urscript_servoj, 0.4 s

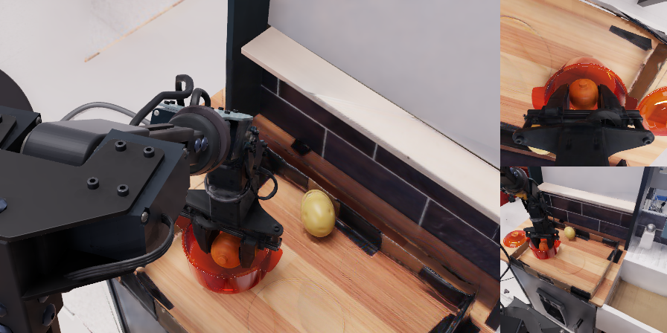R joints 29 11 32 2 45 6, 244 139 29, 1 0 -100, -39 92 0, 31. Camera 12 -132 597, 43 45 -79, 73 -69 0
servoj([0.5147, 0.1837, 0.5629, 0.0300, 0.7795, 0.1078])
rq_move(105)

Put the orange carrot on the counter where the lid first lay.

servoj([0.5098, 0.1577, 0.5325, 0.0292, 0.8280, 0.1051])
rq_move(183)
